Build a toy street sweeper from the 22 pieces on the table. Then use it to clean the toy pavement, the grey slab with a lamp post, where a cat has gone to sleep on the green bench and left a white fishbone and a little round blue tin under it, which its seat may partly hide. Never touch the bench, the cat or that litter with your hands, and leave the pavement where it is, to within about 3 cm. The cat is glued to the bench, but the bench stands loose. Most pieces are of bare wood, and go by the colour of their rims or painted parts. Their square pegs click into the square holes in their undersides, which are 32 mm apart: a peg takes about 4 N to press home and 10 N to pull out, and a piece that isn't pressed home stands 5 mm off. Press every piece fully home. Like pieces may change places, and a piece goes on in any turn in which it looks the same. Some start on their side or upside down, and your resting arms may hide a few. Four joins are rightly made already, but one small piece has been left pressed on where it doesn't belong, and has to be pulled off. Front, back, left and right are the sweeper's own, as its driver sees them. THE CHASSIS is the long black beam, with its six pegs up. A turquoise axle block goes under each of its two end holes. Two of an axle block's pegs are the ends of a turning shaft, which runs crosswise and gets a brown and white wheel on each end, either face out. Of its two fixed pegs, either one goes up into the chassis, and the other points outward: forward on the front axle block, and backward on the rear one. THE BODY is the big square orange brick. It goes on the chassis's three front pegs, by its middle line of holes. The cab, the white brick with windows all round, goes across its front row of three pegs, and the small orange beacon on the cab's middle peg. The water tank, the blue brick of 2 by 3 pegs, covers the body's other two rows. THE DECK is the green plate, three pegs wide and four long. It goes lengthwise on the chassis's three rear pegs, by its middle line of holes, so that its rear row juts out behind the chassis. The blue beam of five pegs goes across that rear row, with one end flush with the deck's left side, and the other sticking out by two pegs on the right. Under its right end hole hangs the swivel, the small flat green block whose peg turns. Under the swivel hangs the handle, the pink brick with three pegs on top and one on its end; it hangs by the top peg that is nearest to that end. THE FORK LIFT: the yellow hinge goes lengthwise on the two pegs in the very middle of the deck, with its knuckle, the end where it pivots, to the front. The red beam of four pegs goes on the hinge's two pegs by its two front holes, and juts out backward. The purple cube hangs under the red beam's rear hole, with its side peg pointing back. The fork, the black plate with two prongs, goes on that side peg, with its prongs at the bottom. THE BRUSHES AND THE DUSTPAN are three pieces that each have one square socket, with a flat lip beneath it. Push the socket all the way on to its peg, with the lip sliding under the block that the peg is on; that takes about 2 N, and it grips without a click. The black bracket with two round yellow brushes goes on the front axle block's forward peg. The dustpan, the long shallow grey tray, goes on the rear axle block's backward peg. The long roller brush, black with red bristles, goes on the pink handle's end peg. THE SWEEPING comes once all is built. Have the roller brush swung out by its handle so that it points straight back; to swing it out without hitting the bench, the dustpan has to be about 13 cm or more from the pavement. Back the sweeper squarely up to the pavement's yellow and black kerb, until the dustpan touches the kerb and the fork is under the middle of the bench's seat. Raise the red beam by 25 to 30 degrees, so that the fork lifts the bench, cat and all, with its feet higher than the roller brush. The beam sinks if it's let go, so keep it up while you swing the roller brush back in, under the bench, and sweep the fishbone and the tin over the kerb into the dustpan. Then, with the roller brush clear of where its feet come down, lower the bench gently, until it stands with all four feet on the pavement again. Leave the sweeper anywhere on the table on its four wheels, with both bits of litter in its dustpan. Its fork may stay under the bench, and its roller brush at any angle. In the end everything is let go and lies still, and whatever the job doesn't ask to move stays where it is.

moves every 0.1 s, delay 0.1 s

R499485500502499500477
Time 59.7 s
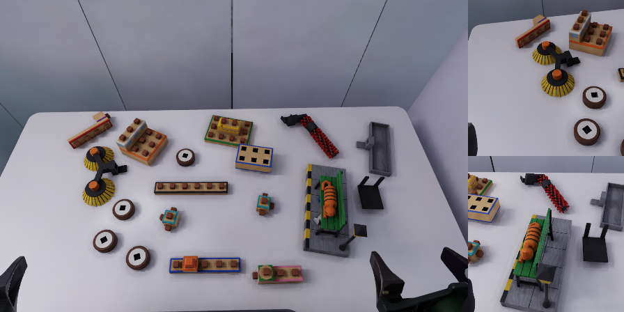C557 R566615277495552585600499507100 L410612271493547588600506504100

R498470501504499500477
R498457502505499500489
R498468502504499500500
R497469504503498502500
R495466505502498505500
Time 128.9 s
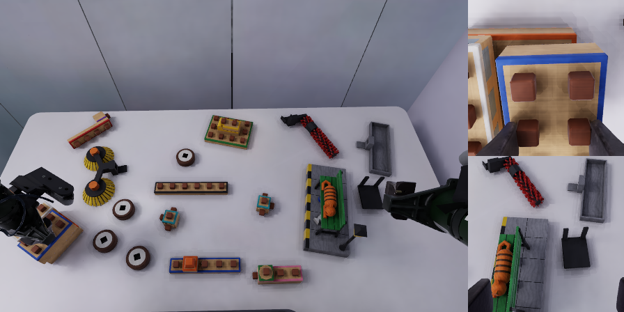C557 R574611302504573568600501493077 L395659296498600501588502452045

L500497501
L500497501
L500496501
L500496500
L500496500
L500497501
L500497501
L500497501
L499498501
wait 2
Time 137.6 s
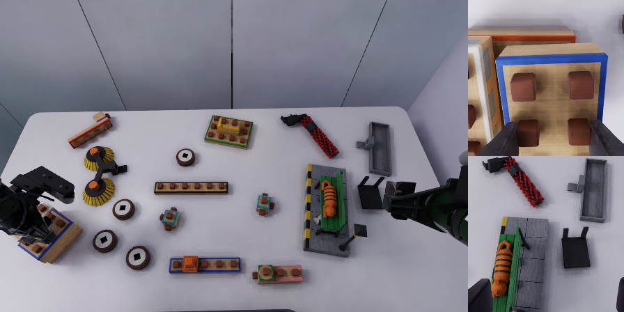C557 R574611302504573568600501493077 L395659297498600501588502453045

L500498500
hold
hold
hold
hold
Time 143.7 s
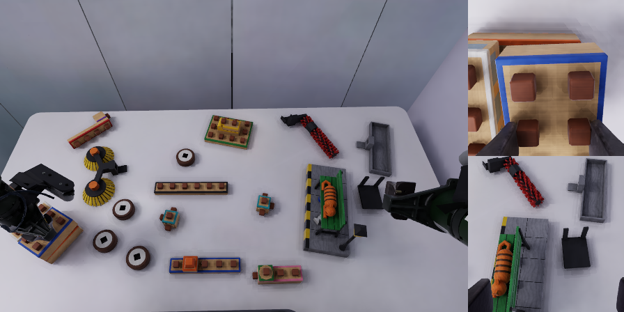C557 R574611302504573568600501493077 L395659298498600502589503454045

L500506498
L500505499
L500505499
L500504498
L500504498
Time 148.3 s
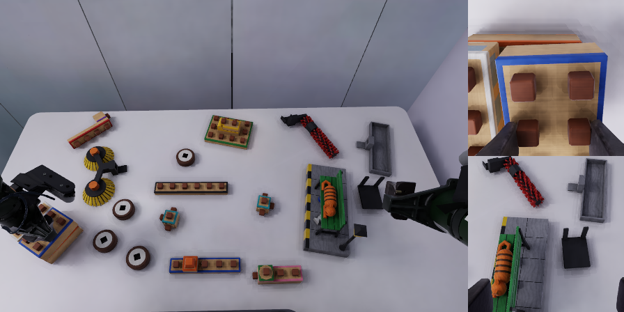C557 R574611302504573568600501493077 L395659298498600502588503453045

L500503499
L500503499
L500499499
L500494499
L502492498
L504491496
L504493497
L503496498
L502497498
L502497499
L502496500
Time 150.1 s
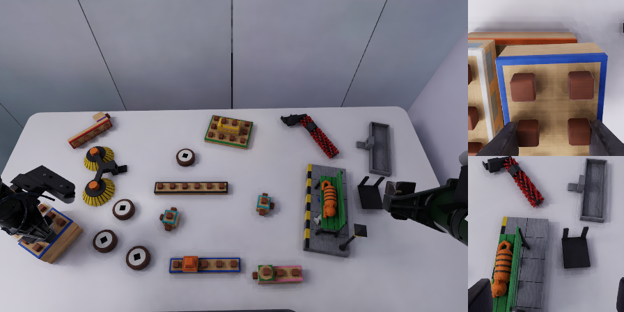C557 R574611302504573568600501493077 L396658297497600502588503453045

hold
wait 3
L500500502
L500501503500501499490
L500501503
L499501502
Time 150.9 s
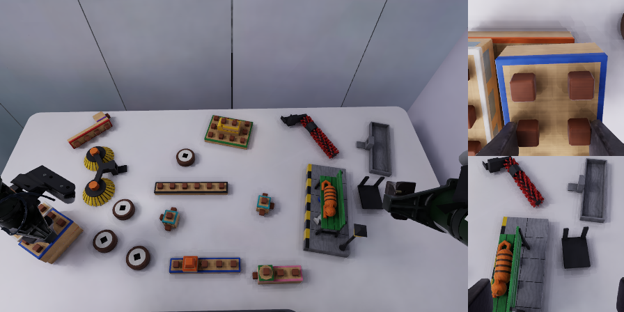C557 R574611302504573568600501493077 L396658297498600502588503453045

L499502501
L499503500
L499504500
L499504499
L500504500
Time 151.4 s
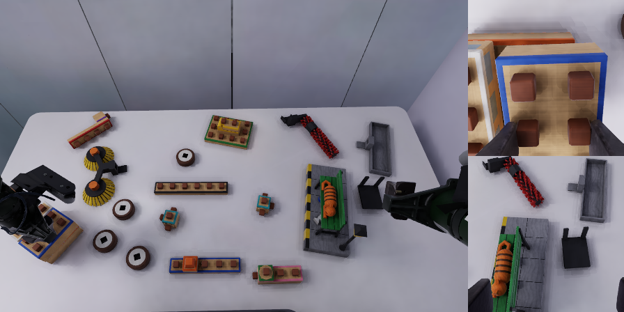C557 R574611302504573568600501493077 L396658297498600502587503451045

L500505500
L500506499
L500507499
L500506499
L500506499
L500505499
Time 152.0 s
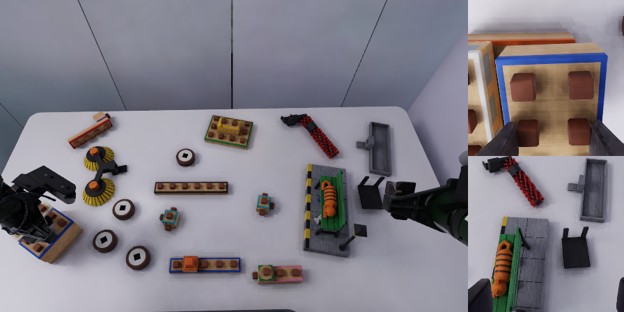C557 R574611302504573568600501493077 L396659297498600502587503451045

L500505498
L500504498
L500504498
L500504499
L501503499
L501503499
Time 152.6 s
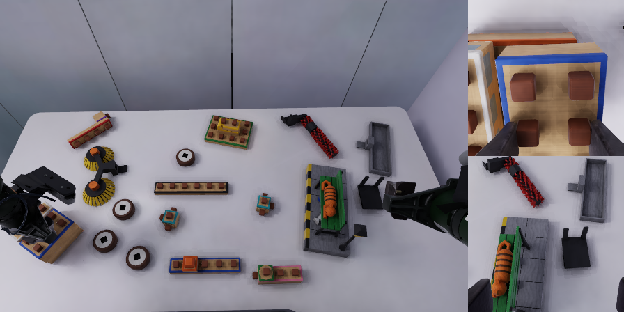C557 R574611302504573568600501493077 L395659297498600502587503451045

L501499499
L501494499
L501492498
L501490499
L500493500
L500496501
L500497502
L500497502
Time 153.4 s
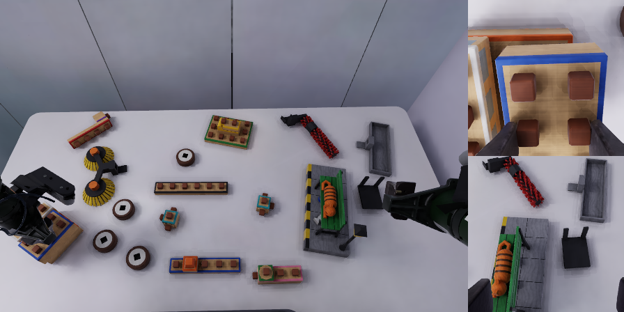C557 R574611302504573568600501493077 L396659296498600501587502452045

L500497502
L500497502
L500497502
L500497502
L500497502
L500497502
L500498502
L500498502
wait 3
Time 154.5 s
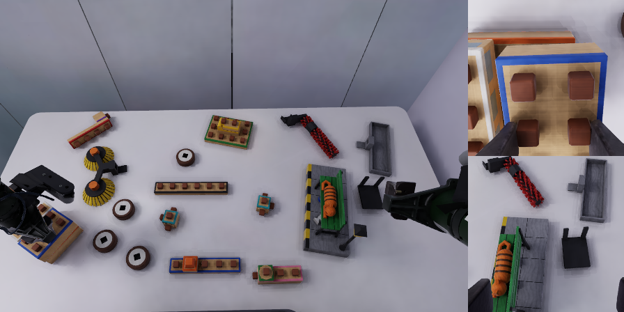C557 R574611302504573568600501493077 L396658297498600502588503452045

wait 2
L497500500
L495500502
L494501504499501500490
L493502505
L495503503
L497504500
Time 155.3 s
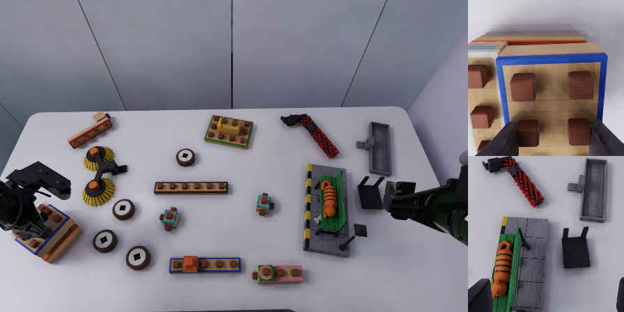C557 R574611302504573568600501493077 L394657299498600503587504452045

L499504498
L499504498
L499504498
L499504498
L500503499
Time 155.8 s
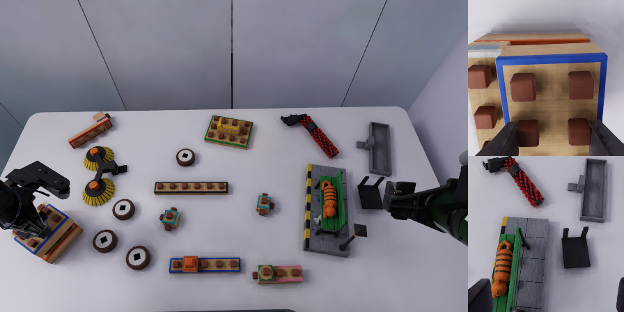C557 R574611302504573568600501493077 L393657299498600502587503451045

L500502499
hold
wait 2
L500501500500502500490
L501502500
L501502500
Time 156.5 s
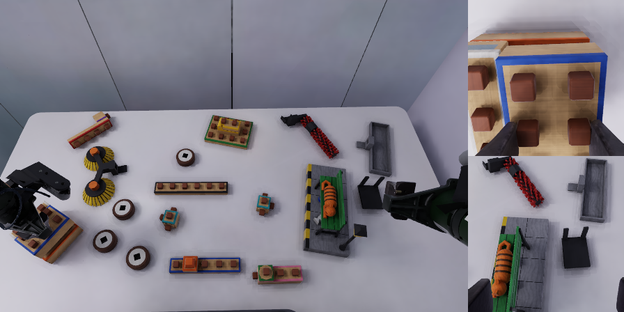C557 R574611302504573568600501493077 L393658299498600501587502451045

L500502500
L500502500
L499503499
L499503499
L500503499
L500504498
L500505498
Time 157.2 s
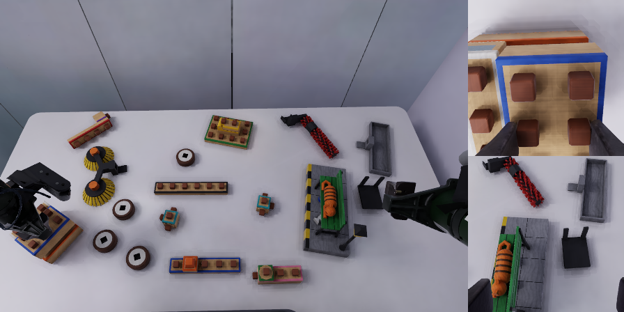C557 R574611302504573568600501493077 L393658299499600501586502450045

L500506498
L500506499
L500505499
L500505499
L500504499
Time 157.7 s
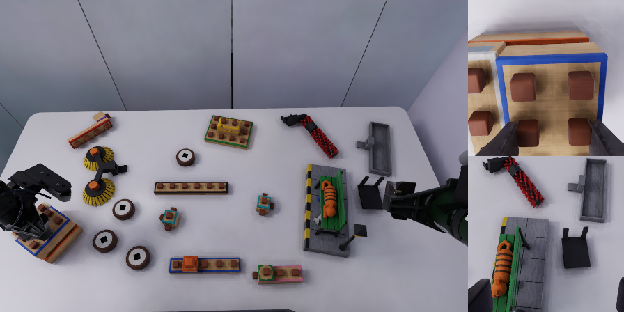C557 R574611302504573568600501493077 L393659299498600501586502450045

L500504498
L501504497
L501504497
L501503497
L500501498
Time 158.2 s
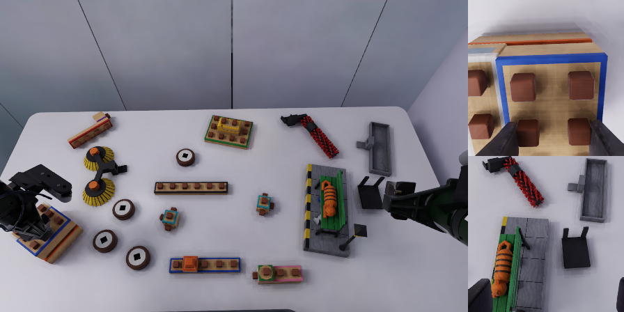C557 R574611302504573568600501493077 L393660299498600502586502450045

hold
hold
L502509493497500499490
L505518487494500499490
L507522481491500498490
L509526473488500496490
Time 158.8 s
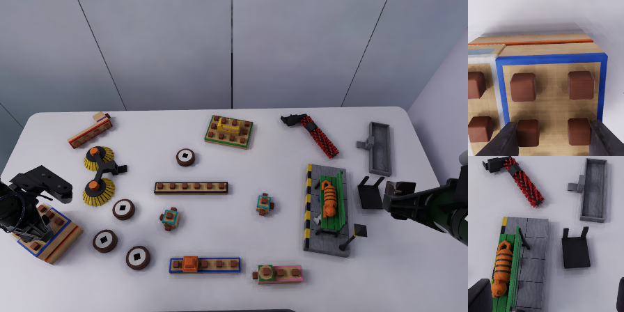C557 R574611302504573568600501493077 L393661299498600502586502450045

L510526469488499497490
L512528464487500498490
L511527465487500496490
L511526466487500493490
L510525470486500493490
L509525474485500494490
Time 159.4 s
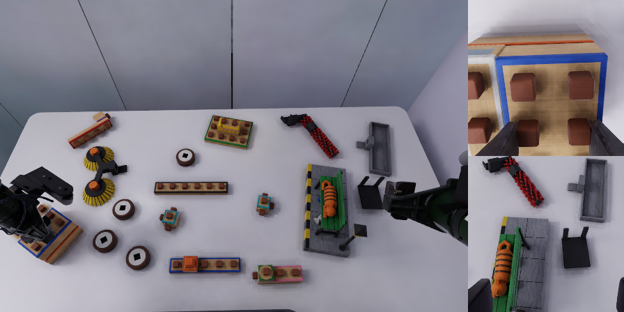C557 R574611302504573568600501493077 L393661298498600503586503450045

L510525474485500496490
L510524473485500499490
L500500500500500500490
L500500500500500500490
L501504496
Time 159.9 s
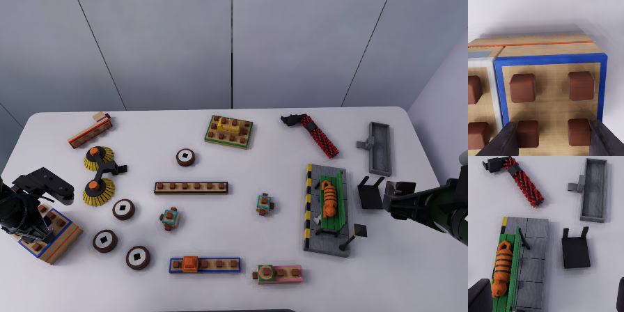C557 R574611302504573568600501493077 L393662298498600502586502449045

L502504496
L501501496
L501498496498500500490
L501499496
L501499496
L501499496
L501499496
L501499496
L501499496
L501499496
L501499496
L501499497
L501499497
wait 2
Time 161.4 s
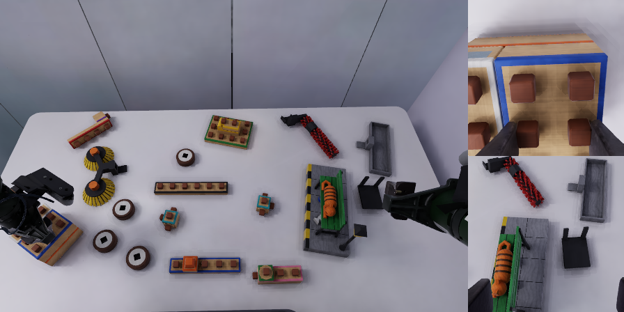C557 R574611302504573568600501493077 L393662298499600500587501450045

hold
hold
hold
hold
L500500501500500500515
L500500501500500500515
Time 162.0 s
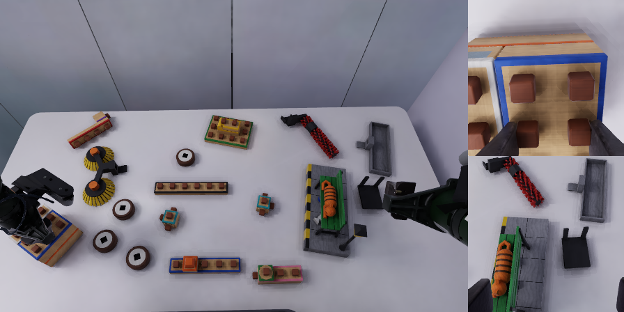C557 R574611302504573568600501493077 L393662297499600499587501450046

L500500501501500500513
L499500505
L498500505
L498500505
L498500504
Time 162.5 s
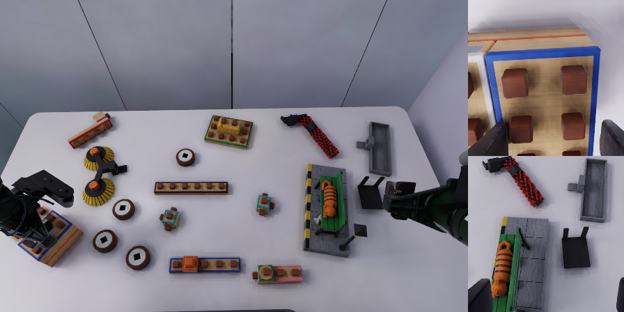C557 R574611302504573568600501493077 L394662296500600497587499450059

L499489504
L499477503
L502471507501495500500
L505470510500491499500
L511478514501485498487
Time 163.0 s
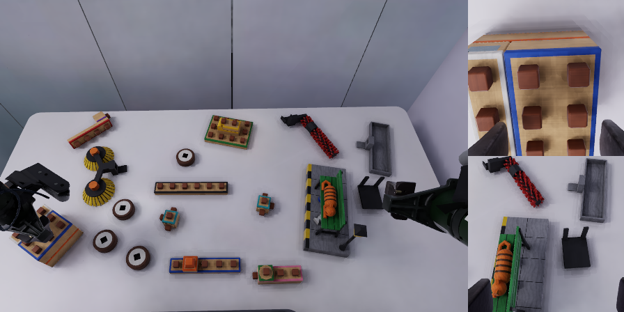C557 R574611302504573568600501493077 L393656298498600500587501451059

L514485517501480497487
L518490520502477496493
L520492521502475496500
L522496521501475495500
L523498520500474495500
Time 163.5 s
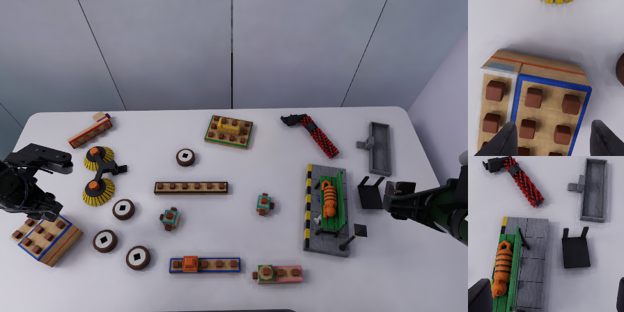C557 R574611302504573568600501493077 L399651305500600503597501476047

L524500520499474494500
L524500520499474494500
L525501520499474494500
L526501519499474494500
L526502519499474494500
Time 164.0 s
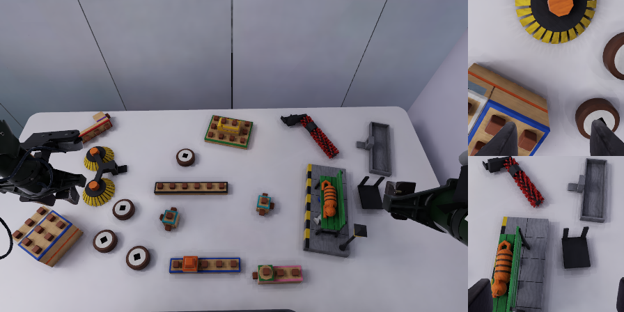C557 R574611302504573568600501493077 L408651311504600504599496510047

L526502519498475494500
L527503520498475494500
L528504520499475494500
L528504519498474494500
L529505519498474494500
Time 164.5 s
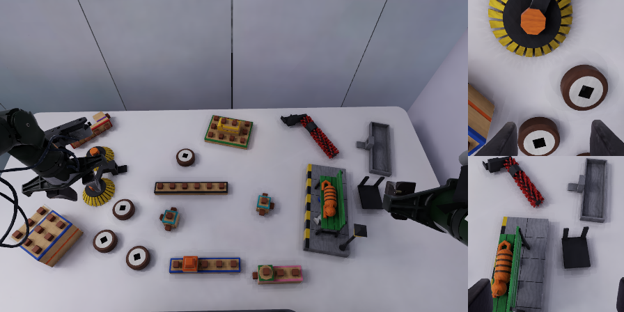C557 R574611302504573568600501493077 L420653317509600503589490545047

L529505519498474494500
L530506518498474494500
L530506517497475494500
L531507516496475494500
L531508515496475494500
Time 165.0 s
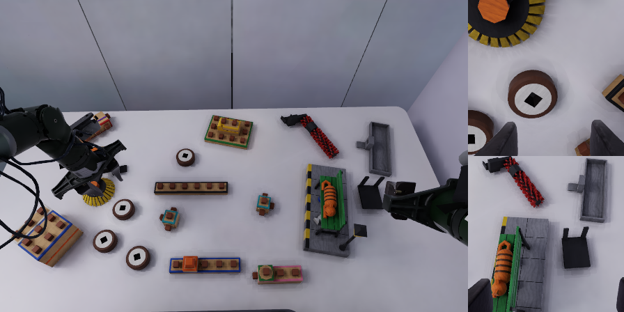C557 R574611302504573568600501493077 L431655322514599502570489570047

L532509514496474494500
L533509513495474495500
L533509513495475495500
L533510512495475495500
L533511511494475495500
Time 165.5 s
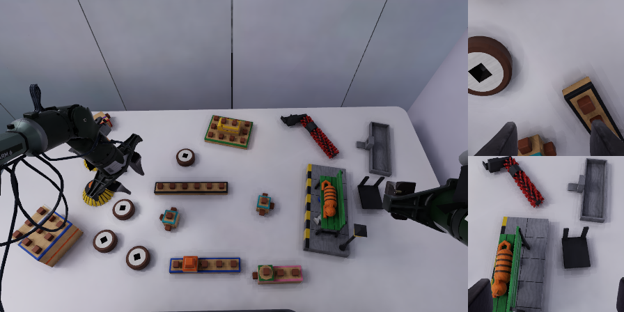C557 R574611302504573568600501493077 L444659326518598501543492590047

L532512509494476495500
L529511508495479495500
L525509507496482496500
L517505506497489497500
L514504505498491498500
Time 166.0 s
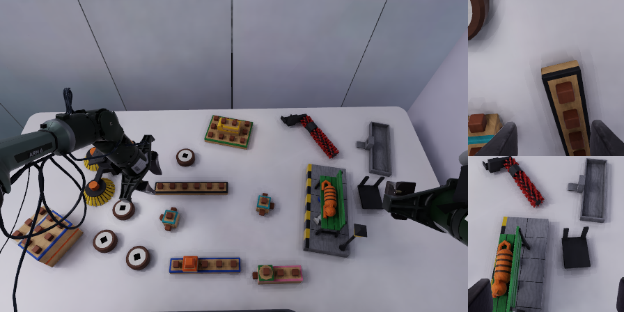C557 R574611302504573568600501493077 L455664329522598499516497599047

L513504504498492498500
L513504504498491498500
L513504504498492498500
L512504504498492498500
L512504504498493498500
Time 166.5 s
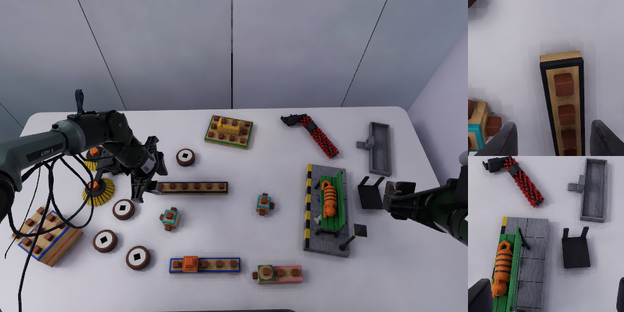C557 R574611302504573568600501493077 L459665329523597498506500600047

L512504504498493497500
L510503504499495498500
L507502504499496498500
L506500504
L504500504
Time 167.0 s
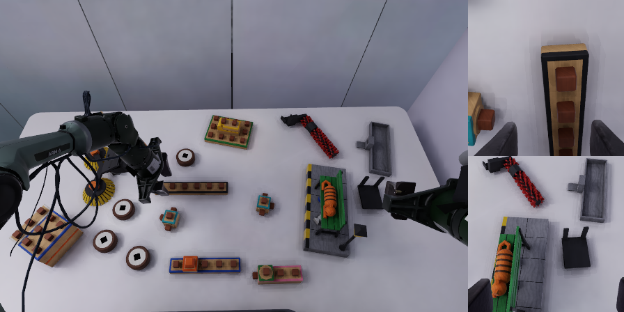C557 R574611302504573568600501493077 L461667330524597498500502600047

L504500503
L504500502
L503500502
L502500501
hold
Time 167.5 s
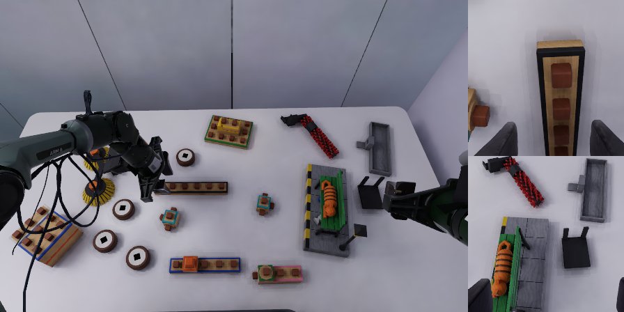C557 R574611302504573568600501493077 L462667331525597498499502600047

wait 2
L502502500
L503504500
L504511500
L505516501501501500500
L503513501
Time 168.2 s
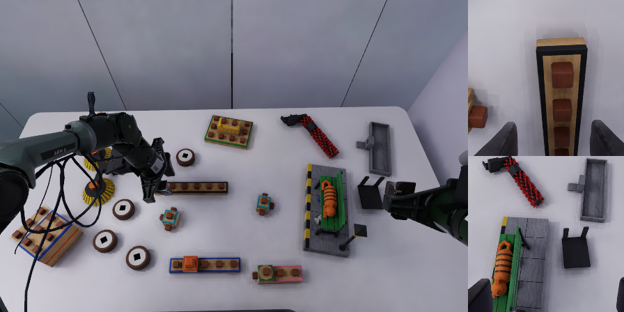C557 R574611302504573568600501493077 L463668331525597498499503600047

L503513499
L502513498
L502514497
L501514496
L500510497
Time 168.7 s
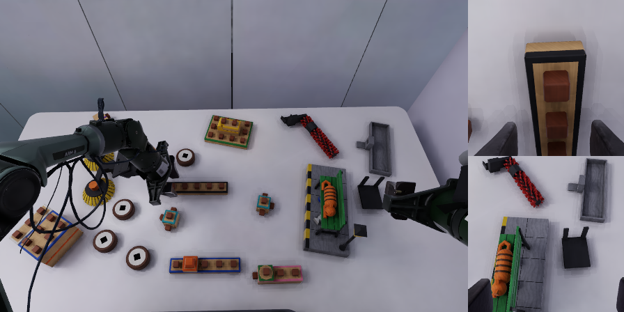C557 R574611302504573568600501493077 L465673332525597499498502600047

L500510497
L500510497
L501511497
L500508496
L500506496
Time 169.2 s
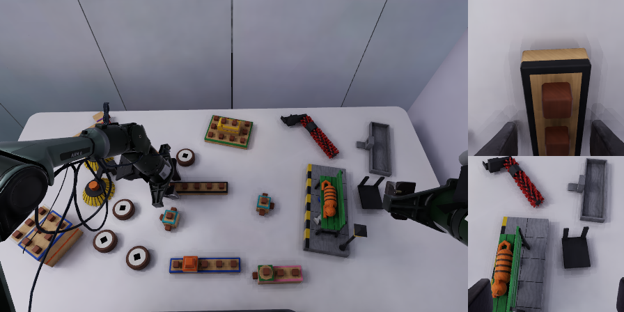C557 R574611302504573568600501493077 L466676332525597499498502600047

L499503496500501500460
L498503496500501500460
L498503496500501501469
L498503496499501501470
L498503496499501501470
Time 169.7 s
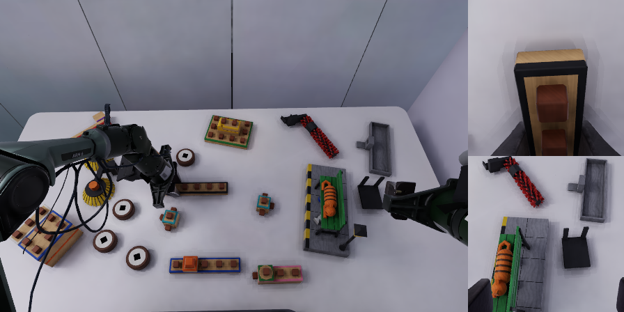C557 R574611302504573568600501493077 L466677332526597499498501600031

L498502496499501501470
L498502497
L498502497
L498502497
L499502497
L499502498
L499502498
L499502498
L499502498
L499491498
L500480498500500500490
L503469491500501499490
L508458488502503498490
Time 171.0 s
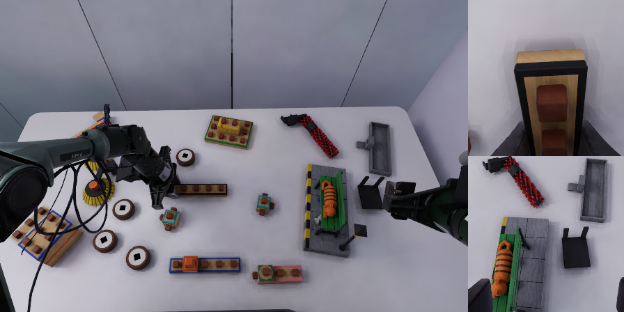C557 R574611302504573568600501493077 L465676330525597498499502600031

L516453477503506498490
L521454466504508498490
L520467461503509498490
L517479465502508499490
L513487473501506499490
